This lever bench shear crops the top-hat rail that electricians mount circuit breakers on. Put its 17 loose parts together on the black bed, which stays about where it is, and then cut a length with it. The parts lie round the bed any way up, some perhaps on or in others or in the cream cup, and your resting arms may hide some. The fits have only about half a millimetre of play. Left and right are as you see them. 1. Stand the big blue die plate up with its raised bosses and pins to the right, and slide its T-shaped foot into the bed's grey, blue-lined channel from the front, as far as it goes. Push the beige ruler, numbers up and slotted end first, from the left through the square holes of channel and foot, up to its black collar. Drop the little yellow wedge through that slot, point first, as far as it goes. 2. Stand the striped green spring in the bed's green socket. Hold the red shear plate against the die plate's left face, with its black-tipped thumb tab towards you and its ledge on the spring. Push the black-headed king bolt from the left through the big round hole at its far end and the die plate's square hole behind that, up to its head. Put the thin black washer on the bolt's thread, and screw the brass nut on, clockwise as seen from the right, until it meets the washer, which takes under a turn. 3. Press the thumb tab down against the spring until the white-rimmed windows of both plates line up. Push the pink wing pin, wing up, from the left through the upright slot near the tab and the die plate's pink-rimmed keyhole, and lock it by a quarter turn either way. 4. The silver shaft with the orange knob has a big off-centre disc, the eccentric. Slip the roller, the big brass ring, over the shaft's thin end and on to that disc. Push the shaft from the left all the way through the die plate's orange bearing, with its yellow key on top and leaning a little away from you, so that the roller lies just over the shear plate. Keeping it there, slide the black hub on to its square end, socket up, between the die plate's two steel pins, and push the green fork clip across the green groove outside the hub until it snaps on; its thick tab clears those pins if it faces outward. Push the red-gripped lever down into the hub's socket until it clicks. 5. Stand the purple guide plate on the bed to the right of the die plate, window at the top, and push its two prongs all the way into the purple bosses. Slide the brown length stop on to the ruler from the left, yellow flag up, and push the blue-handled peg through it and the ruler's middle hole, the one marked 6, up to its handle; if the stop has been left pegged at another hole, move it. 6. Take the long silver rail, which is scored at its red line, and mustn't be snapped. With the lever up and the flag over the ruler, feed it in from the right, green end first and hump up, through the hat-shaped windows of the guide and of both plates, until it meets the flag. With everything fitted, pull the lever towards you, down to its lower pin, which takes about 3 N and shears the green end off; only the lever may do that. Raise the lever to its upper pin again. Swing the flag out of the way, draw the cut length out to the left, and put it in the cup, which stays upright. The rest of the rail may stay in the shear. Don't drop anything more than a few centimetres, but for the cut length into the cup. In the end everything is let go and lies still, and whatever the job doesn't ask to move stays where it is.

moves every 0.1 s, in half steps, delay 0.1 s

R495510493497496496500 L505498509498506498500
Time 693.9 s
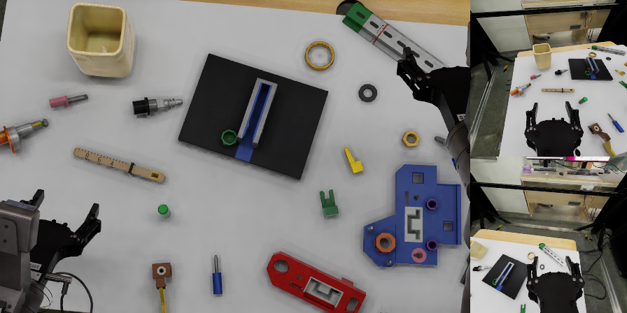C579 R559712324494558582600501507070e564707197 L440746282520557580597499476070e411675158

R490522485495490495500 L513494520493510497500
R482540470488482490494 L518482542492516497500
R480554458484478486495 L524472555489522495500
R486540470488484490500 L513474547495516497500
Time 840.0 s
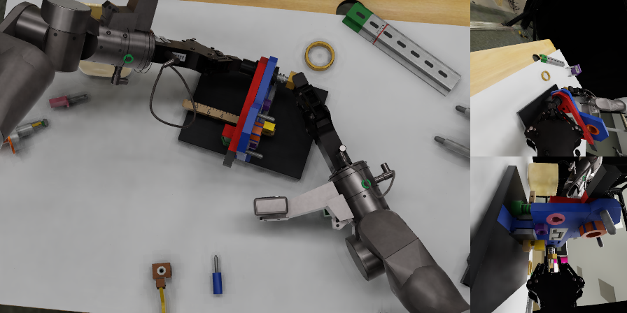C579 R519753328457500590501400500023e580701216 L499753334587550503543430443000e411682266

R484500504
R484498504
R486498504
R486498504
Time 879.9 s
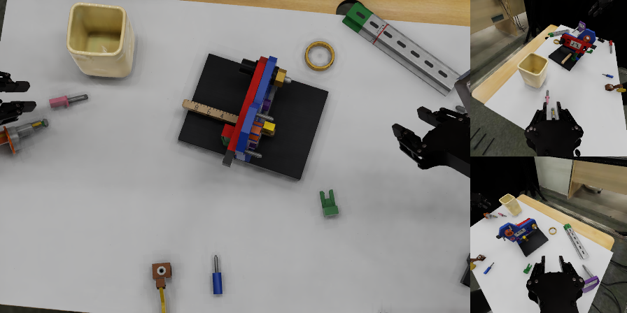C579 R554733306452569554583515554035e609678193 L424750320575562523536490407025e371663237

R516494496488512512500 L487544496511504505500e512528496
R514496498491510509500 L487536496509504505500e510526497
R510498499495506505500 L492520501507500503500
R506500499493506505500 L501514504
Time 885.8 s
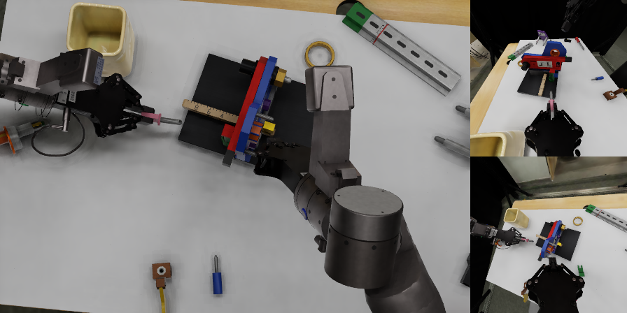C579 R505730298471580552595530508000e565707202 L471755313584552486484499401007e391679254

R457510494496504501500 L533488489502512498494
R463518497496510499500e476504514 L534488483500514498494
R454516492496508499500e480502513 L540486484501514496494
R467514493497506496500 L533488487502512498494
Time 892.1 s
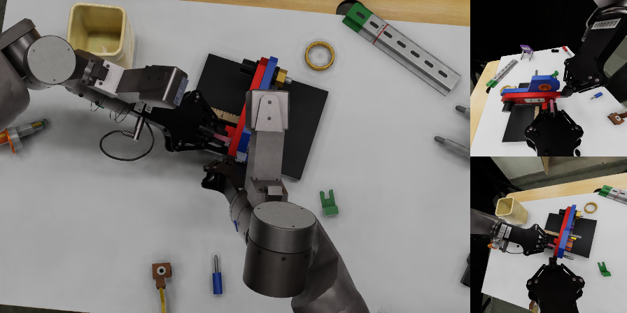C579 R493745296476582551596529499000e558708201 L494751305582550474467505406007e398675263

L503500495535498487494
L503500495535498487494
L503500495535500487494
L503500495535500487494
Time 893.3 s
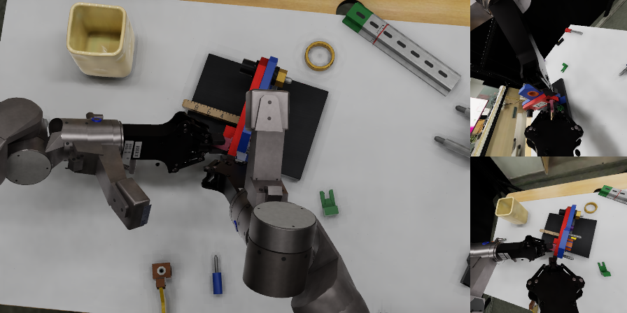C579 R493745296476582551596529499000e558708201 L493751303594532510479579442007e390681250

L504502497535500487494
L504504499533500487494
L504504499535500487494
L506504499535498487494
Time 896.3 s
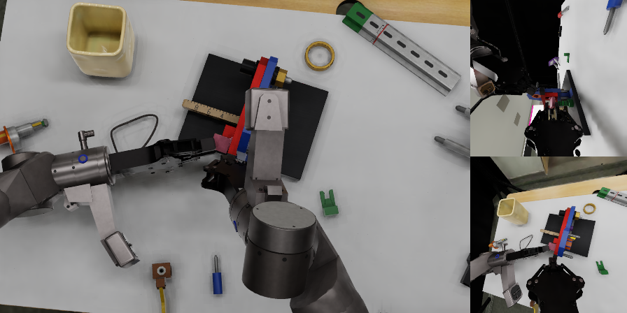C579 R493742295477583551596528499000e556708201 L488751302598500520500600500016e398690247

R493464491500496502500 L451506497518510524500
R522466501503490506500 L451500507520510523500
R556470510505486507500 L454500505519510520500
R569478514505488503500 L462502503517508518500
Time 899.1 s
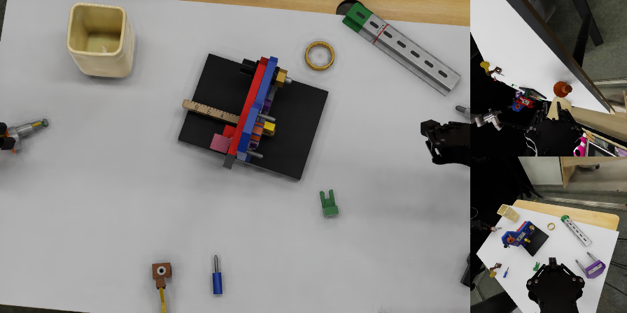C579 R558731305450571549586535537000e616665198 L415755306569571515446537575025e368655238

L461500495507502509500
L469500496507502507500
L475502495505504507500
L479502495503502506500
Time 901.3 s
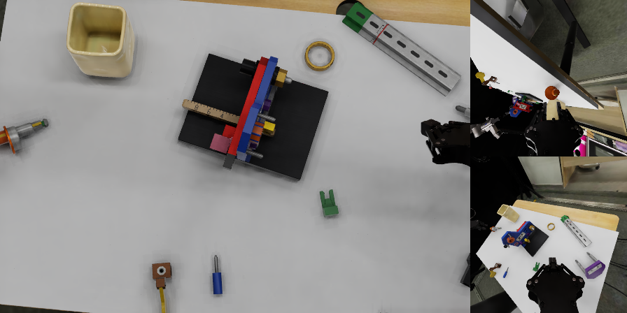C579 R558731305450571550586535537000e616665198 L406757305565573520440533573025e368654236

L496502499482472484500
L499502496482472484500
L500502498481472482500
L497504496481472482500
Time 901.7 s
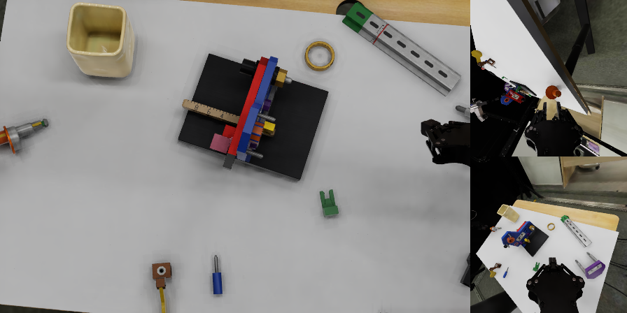C579 R558731305450571550586535537000e616665198 L406757305569568525432550553025e368655235

L497504496482472484500
L497504494482472484500
L497504494482472484500
L495504495482472484500
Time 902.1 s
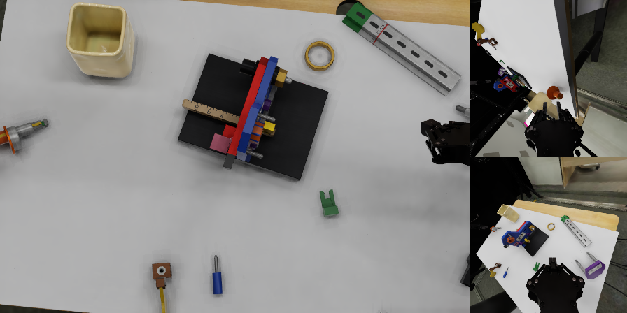C579 R558731305450571550586535537000e616665198 L407758304572562531430565531025e368656234

L495504495482472484500
L493504495482472484500
L493504495482472484500
L493504495484472484500
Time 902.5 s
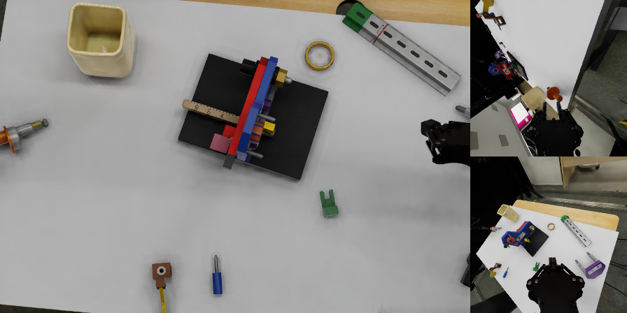C579 R558731305450571550586535537000e616665198 L406758304572558538435576507025e368657233

L497504492483472482500
L497506492481472482500
L497506492480472485500
L497504494482472484500
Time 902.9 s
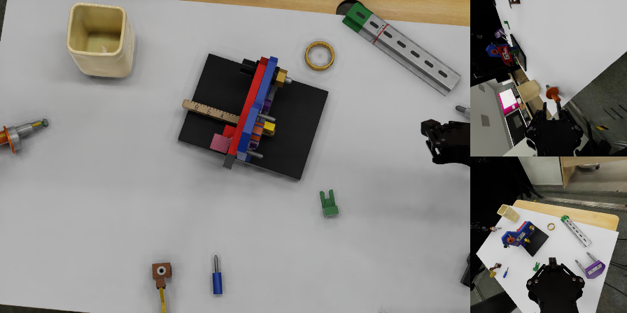C579 R558731305450571550586535537000e616665198 L405759303570555546446583483025e367657231

L499502494481472482500
L499504494481472482500
L499504494482474484500
L499504494482474484500
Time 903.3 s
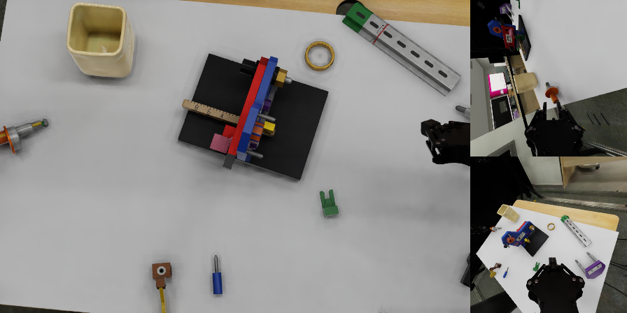C579 R558731305450571550586535537000e616665198 L405760303566553553463585462025e367657229

L499502496483472482500
L499502496481472482500
L501504494482472484500
L501502496482472484500
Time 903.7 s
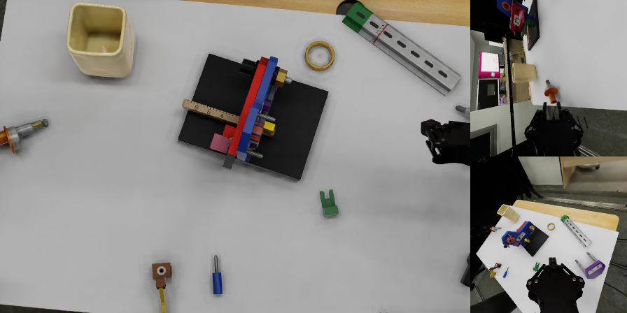C579 R558731305450571550586535537000e616665198 L405760303561552560484582445025e366656227

L501502496481474482500
L502502498483474482500
L504504501484474484500
L507506503484476486500
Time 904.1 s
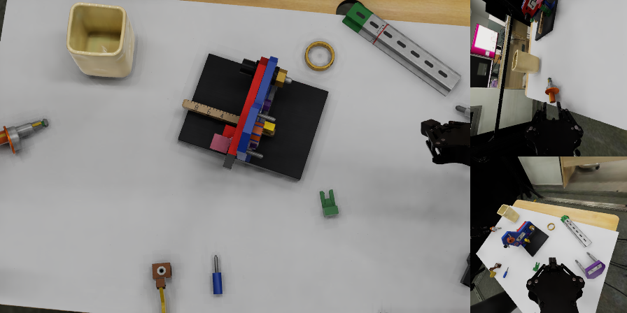C579 R558731305450571550586535537000e616665198 L405761303555553565506575434025e366655226

L504502501491488493500
hold
Le499504490
Le501504492
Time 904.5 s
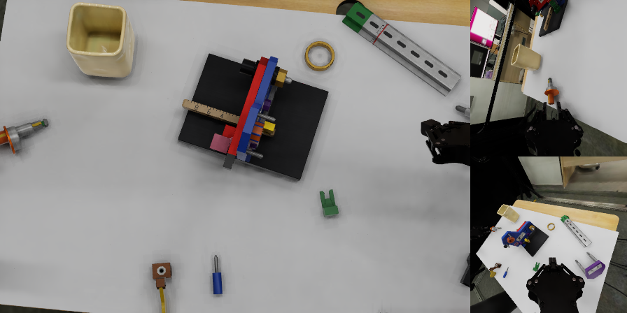C579 R558731305450571550586535537000e616665198 L405762303553554565512572431025e365654226

hold
hold
hold
L505506509499504492500
L511514519496506486500
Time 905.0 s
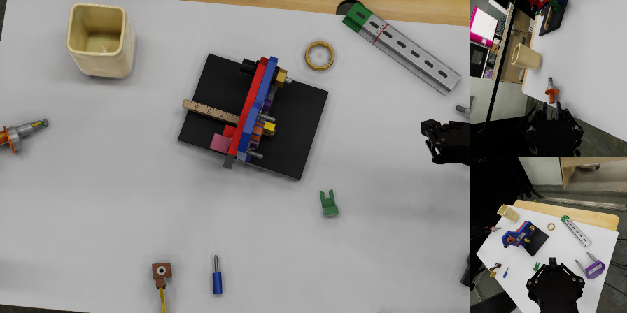C579 R558731305450571550586535537000e616665198 L406762303555553564513571430025e366656225

L501512518497502494500
L501506520500500498500
L507508517499502496500
L508508517
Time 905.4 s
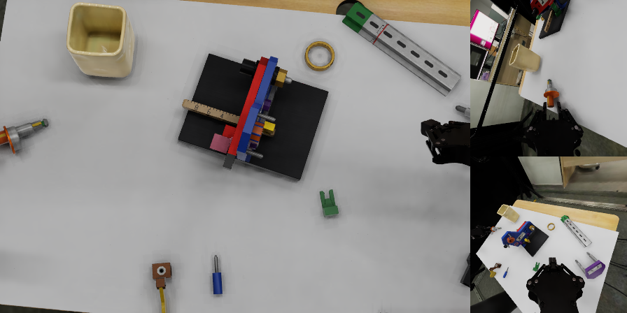C579 R558731305450571550586535537000e616665198 L408765306559552562514569429025e367660227

L502504512
L503502510
L506504511
L508506513
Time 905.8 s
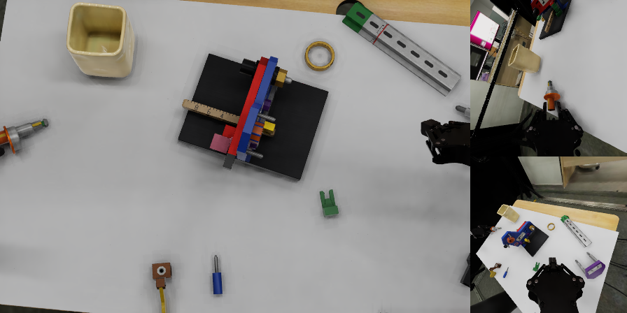C579 R558731305450571550586535537000e616665198 L409766308559552562514569429025e368663228

L506506513
L504504512
L501502506500500500474
L498500502500500500474
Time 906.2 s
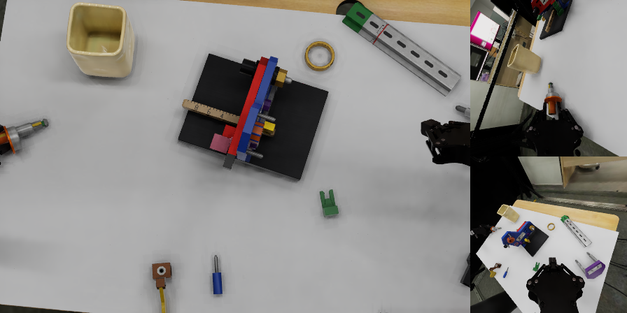C579 R558731305450571550586535537000e616665198 L410767309560551562515569429018e369664228

L496500503500500500482
L498500502500500500482
L498500502500500502482
hold
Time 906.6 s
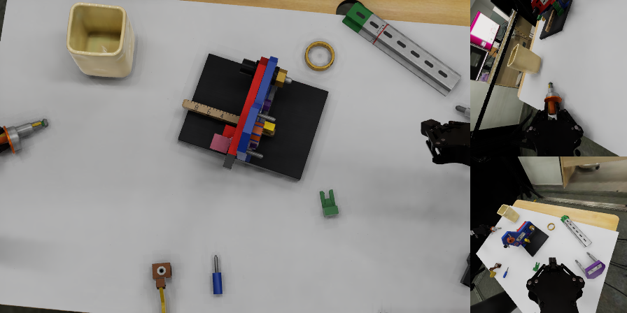C579 R558731305450571550586535537000e616665198 L410767310560551562515569429018e369664228

hold
hold
hold
R497504507497498492514 L498490500
R492506511494496485507 L498478500
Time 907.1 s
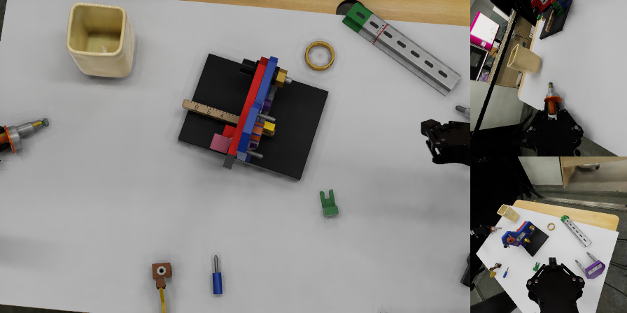C579 R558732305452573548587533537002e615668200 L410767309559552561514569429018e369663228

R473510534492496483521 L500464502497496496490
R459518550491494481516 L500456502495494495490
R464506544497496490512 L502468502495498497490
R464506544497498492522 L507472503491494493490
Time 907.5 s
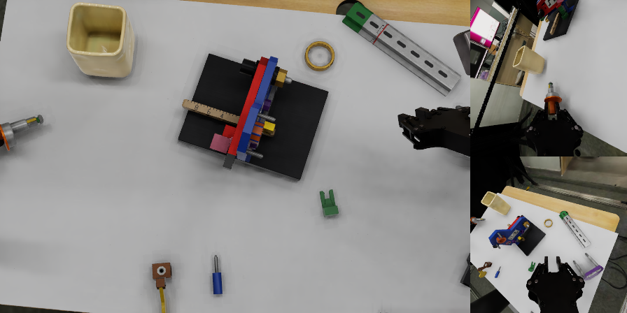C579 R552735311459581542589525538023e610676210 L410760309559553561516566427018e366657227

R464524548494498487520 L511468507484488488490
R451524553494496487513e462522584 L515464506484488488490
R453524555494496487521e464510588 L519462507484488488490
R456524557494494487519 L523460507484486488490
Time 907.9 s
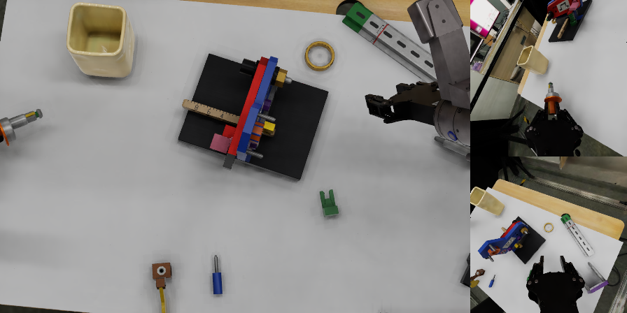C579 R546742320467587537591518538049e602682223 L412755309557557559528554421018e365651226

R456526557494496487512 L525458508484486488490
R471514535497498492500 L519474505491494491490
R470518533495498493505e477486554 L521472509491494491490
R469534541492498487505e464480570 L525466508484488490490
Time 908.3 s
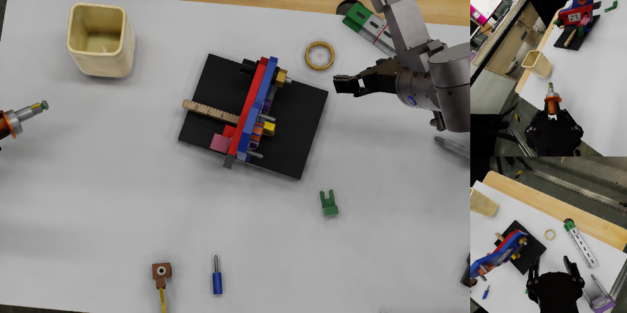C579 R539747328473591532591513539061e593683237 L415750310556560557538543418018e364646225

R463534552494496485500 L534454511486488488490
R463538550493494483500 L542452512482486486490
R464546544491494481500 L546450514480484485490
R472534530492496487500 L540456512486490488490
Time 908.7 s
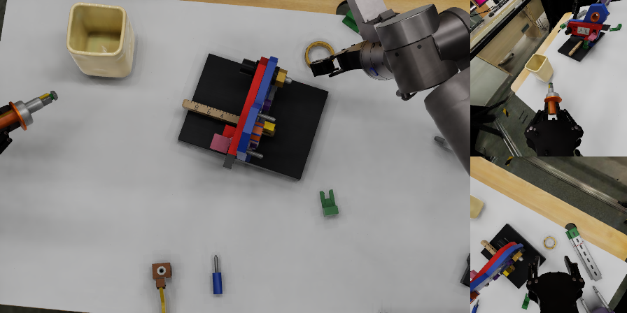C579 R533756337484595526591504542064e584680250 L423742312555563555551527418018e363642224

R483532521495498491500e462474544 L540458512484488488490
R493542519497498490500e461474540 L548452513478482485490
R500528514497498490500 L540458512488490490490
R499508506 L538460513488490490490
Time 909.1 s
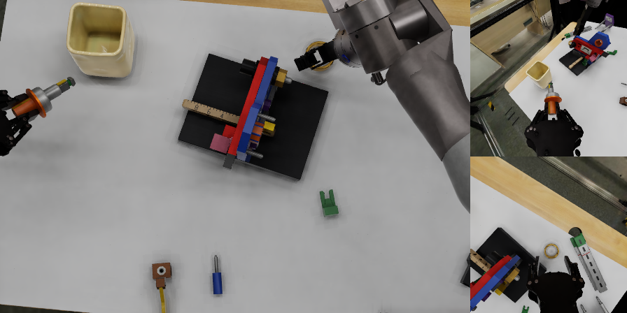C579 R530763341489597523590501543064e576677258 L430734313556565551559512420018e363640224

R498498502 L538462511480484485490
L536464511488492488490
Re507486507 L530472512489492492490
Re507482509 L532474510484488488490
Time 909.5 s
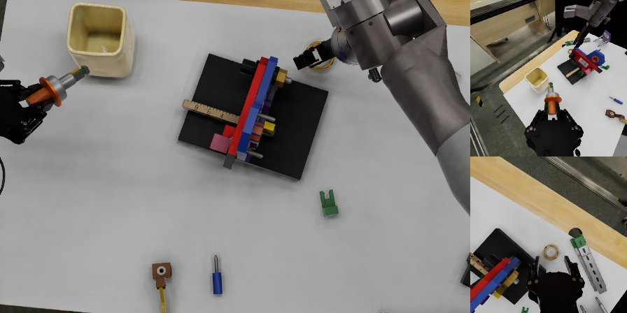C579 R529763340488597522590502543064e575676259 L436730314556568547567496426018e363640224

R507498505 L532470512488488488490
R503498504 L520480509493494493490
L517484508491494493490
L517484508489490492490
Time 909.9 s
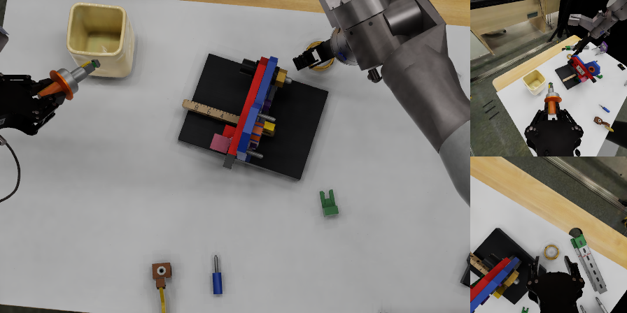C579 R530763341489597522590500543064e575674260 L440726315557569545571485432018e363641225

Re507486507 L515484508491492493490
Re507482509 L515486506493494493490
R509498505 L513488508493494493490
R507498503 L513488506484488490490
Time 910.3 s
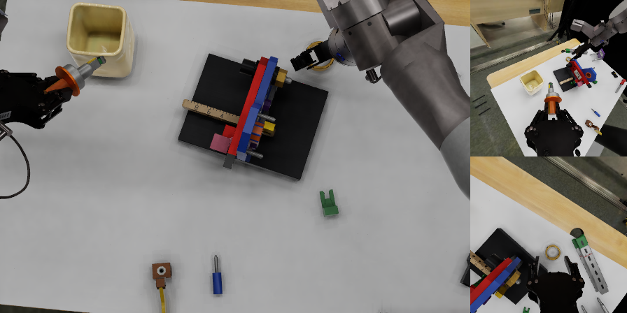C579 R529763341489597522590500543064e576673261 L443725315558569542574477437018e363643226

L511486508478480485490
L507490509488488490490
L503494508
Re505490505 L501496506
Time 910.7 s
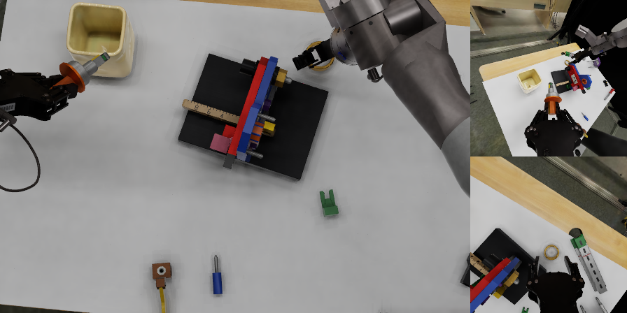C579 R530763341489597522590500543064e576672261 L444723316559570540577466446018e364644227

Re505490505 L503496504
R505498503 L503498504
L501498504
L501498504
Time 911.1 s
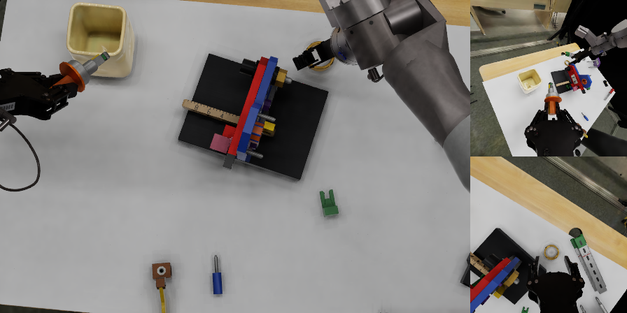C579 R530763341489597522590500543064e576671262 L444723316559570540577466446018e364644227

L501498504
L503498504
L503498504
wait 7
R498512502502506502500
R499524504502512502500
R496530501498510502500
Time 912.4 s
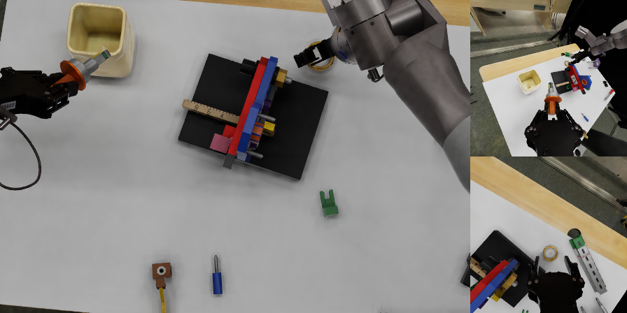C579 R531765342490596524592500539064e575672262 L444723317559570540577466446018e364644227

R492524501
R494518503
R496512499
R496512499
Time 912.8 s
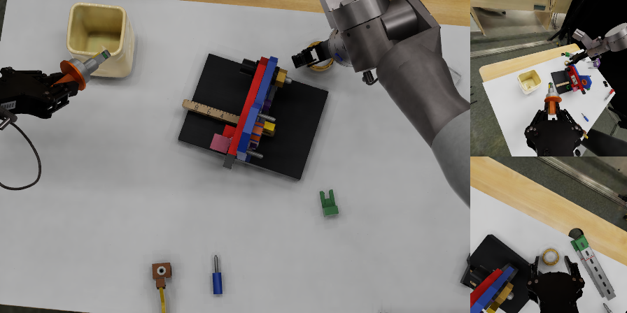C579 R530768343490597524593501537064e572673262 L444723317559570540577466446018e364644227

R494514501
R496516501
R496516501
R496512499e491492507
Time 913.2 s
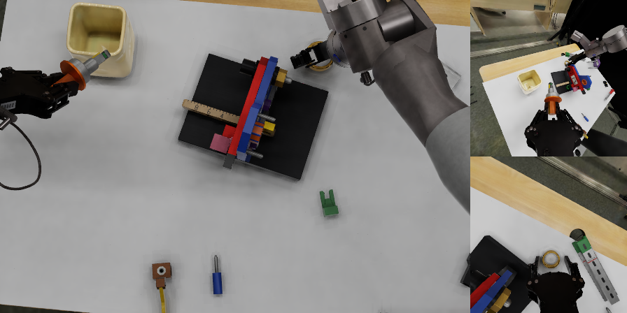C579 R530771343489597524593501537064e570673262 L444723317559570540577466446018e364644227

R496506499500502500460e495492507
R500502500500500498460
R495502497500500500460
R495502497500500500460
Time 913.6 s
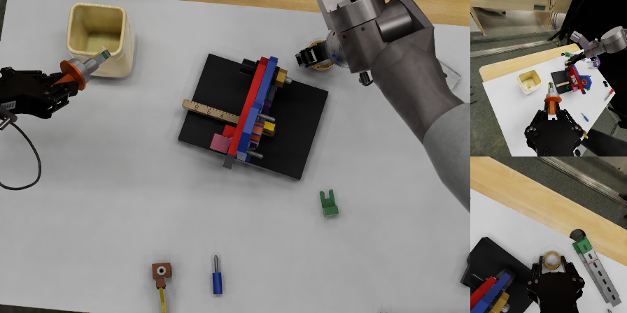C579 R530771344490596524593501536046e570672263 L444723317559570540577466446018e364644227

R497502494498498500460
R497502496498498500460
hold
hold
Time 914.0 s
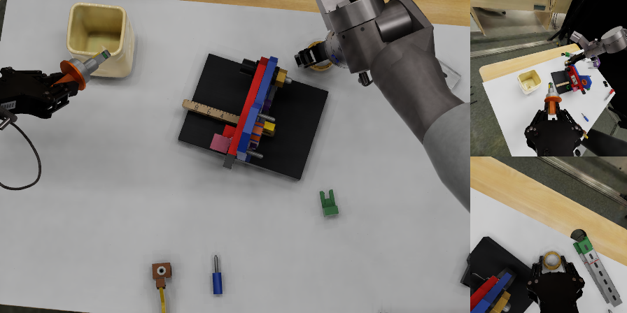C579 R529771343489597524593501536046e570672263 L444723317559570540577466446018e364644227

R499502496
R499502496
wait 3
R500492498
R500482500
R498466502501504504490
R497452505501504508490
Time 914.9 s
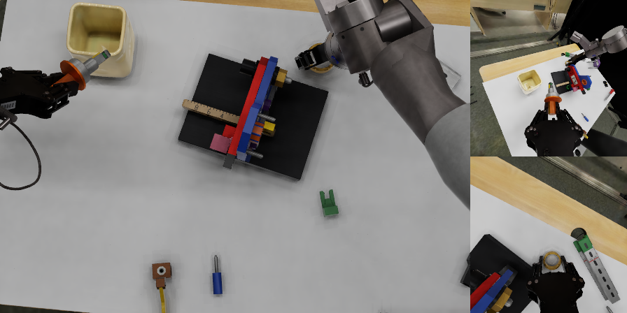C579 R529769342490597523593501536046e573672262 L444723317559570540577466446018e364644227

R496448499499510520490
R495448493496514531490
R497446478497516535490
R493442467495518535490
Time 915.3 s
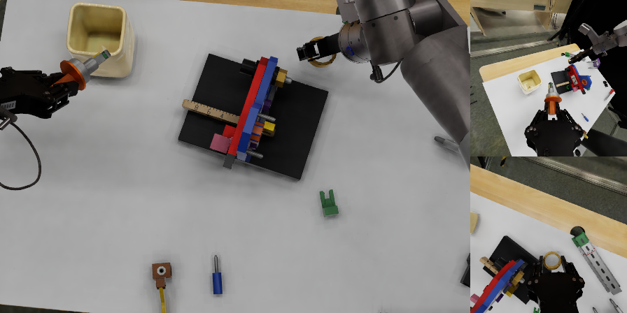C579 R528758340473594522594520528046e582671258 L444723317559570540577466446018e364644227

R492442461497516533490 L502498498506504499490
R492442457496514531490e564492452 L504498497512510498490
R495458468497510521490e546488467 L501504494508508501490
R497460468499508518490 L507506491512510500490
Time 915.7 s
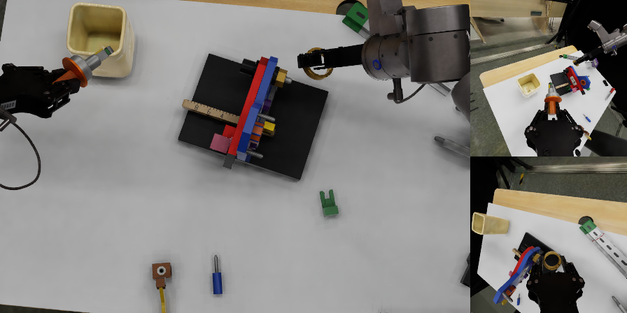C579 R526748332457587523590540518046e595671249 L445722317562566542574469440018e364644227

R488450459497512525490 L515502490520516497490
R495456462497512521490 L518506485516516498490
R494456460499510520490 L522506485516516498490
R489450453497510525490 L530502486520518497490
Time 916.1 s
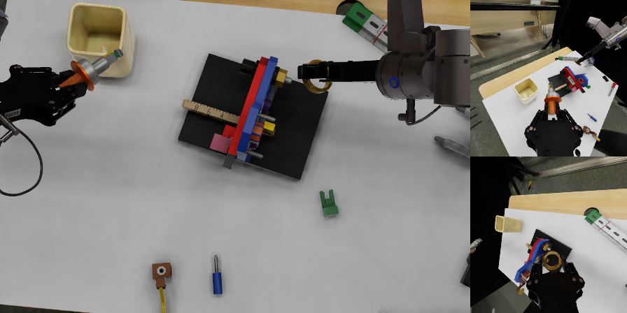C579 R524738323445580525583554510046e603670240 L449721316568559545566478428018e364644227

R494456456497510523490 L530504484516516498490
R494456456497512523490 L538502482516514498490
R489450451497512525490 L546500481520516497490
R492458457497510521490 L544500480518516495490
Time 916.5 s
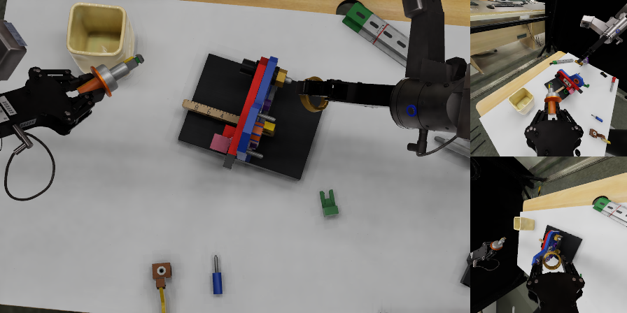C579 R522729314434570528573568502046e610667230 L456720314574551545557489418018e364647228

R492458457497510523490 L548502479518518495490
R489452451496512529490 L557500478522520497490
R494466460497510521490 L546500479516514496490
R497470464497512521490 L549500479518516495490
